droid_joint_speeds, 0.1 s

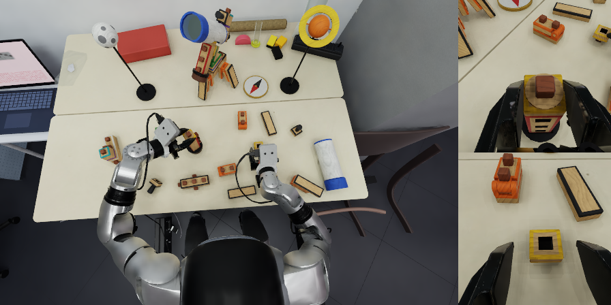R joints -19 -31 22 -25 61 41 -49, 326 -115 48, 86 5 -50, 5 -100 0, 52. L joints -47 56 -19 0 -39 44 -46, 357 112 129, 50 -70 -52, -82 -58 0, 31. Camera 138 0 703, 27 -1 -96, -5 -100 0

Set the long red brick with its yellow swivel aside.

[-0.02, 0.02, 0.01, 0.00, -0.01, 0.01, -0.04, 0.37, 0.00, 0.00, 0.01, 0.00, 0.00, 0.00, 0.00, 0.42]
